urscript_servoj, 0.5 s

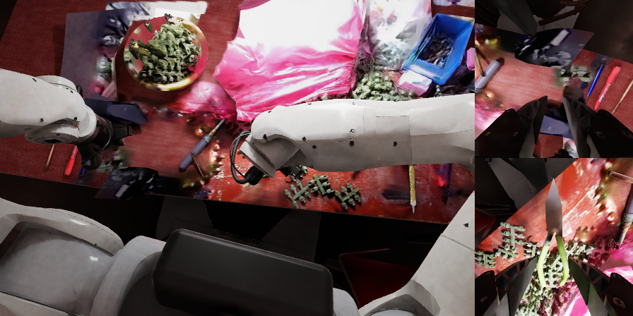R joints 17 -71 -34 -120 9 34 57, 299 -30 102, 16 -8 -98, 45 89 0, 50. L joints 110 48 -60 -131 26 -11 -17, 231 364 102, 7 3 -100, -36 93 0, 26. Camera 95 13 810, 24 6 -97, 25 -97 0
servoj([0.2957, -1.2478, -0.5871, -2.0914, 0.1534, 0.5887, 0.9983]) # right
rq_move(95) # right
servoj([1.9192, 0.8299, -1.0542, -2.2849, 0.4541, -0.1915, -0.2925]) # left
rq_move(172) # left

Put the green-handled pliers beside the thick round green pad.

servoj([0.3093, -1.0148, -0.6765, -2.0943, 0.6002, 1.0315, 0.7548]) # right
rq_move(231) # right
servoj([2.0138, 0.7733, -1.3207, -2.3722, 0.2054, -0.0637, -0.5211]) # left
rq_move(171) # left
